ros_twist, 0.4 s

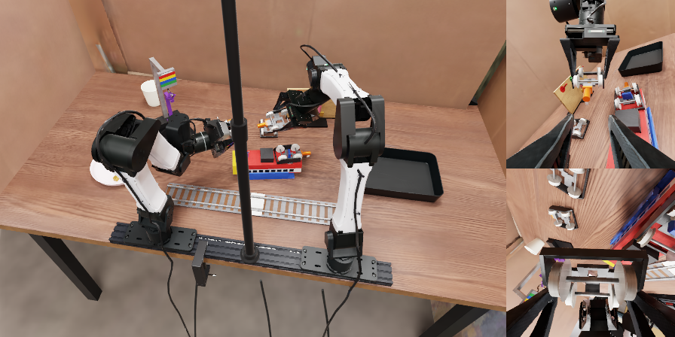R 377 -37 185, 9 66 -75, -78 -42 -46, 64. L 296 82 183, 55 -84 -4, -75 -47 -47, 33. Camera -472 -96 919, 65 11 -75, 17 -99 0

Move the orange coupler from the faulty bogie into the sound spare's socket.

right_twist: {linear: {x: 0.009, y: -0.017, z: 0.013}, angular: {x: 0.04, y: -0.08, z: 0.08}}
right_gripper: {position: 0.023}
left_twist: {linear: {x: 0.035, y: -0.039, z: 0.012}, angular: {x: 0.00, y: -0.16, z: -0.03}}
left_gripper: {position: 0.032}
